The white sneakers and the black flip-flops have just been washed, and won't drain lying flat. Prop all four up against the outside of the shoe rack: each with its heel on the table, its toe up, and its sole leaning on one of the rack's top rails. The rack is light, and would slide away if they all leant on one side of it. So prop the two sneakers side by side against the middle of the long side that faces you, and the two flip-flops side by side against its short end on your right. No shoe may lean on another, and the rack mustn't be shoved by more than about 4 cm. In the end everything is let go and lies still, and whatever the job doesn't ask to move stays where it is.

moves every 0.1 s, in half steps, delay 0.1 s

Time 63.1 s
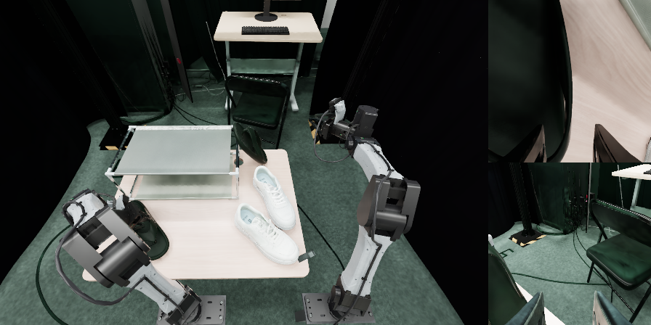C551 R566636414435516574575501566035 L407688330536588531566453558035

L509538511
L512536508
L512534508
L512534508
L510534507
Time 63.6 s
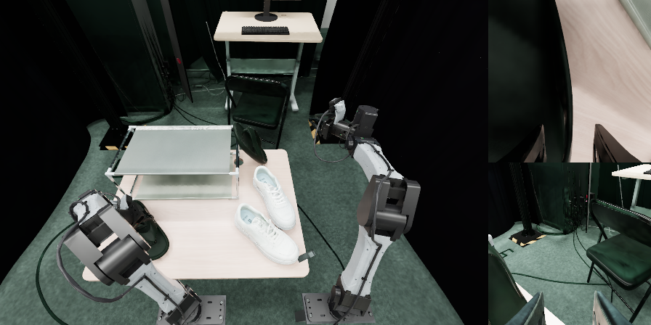C551 R566636414435516574575501566035 L408692332535588532567453557035

L509530505
L508524502
L508520500
L508518500
L511518499
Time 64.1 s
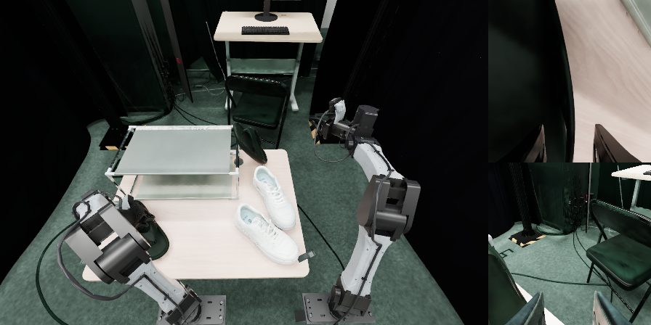C551 R566636414435516574575500566035 L408694333535588532567453558035

L508516500
L506508500
hold
hold
hold
